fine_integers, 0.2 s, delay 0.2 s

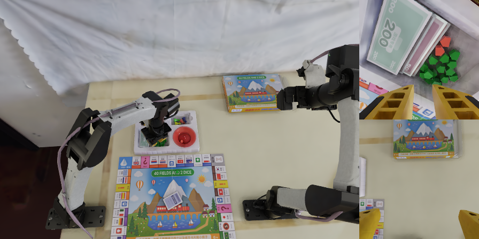R 268 -395 320, 47 0 -88, 0 -100 -1, 94. L 279 68 45, -10 7 -99, 53 -84 -11, 20. Camera -116 -10 874, 51 -2 -86, -4 -100 0
26777,-39464,32005,-30446,67,-7563,9400,27931,6756,4511,-29249,-8498,1121,2018

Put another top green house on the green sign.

26781,-39460,32021,-30443,63,-7574,9400,28804,6503,4052,-29641,-9532,959,2021
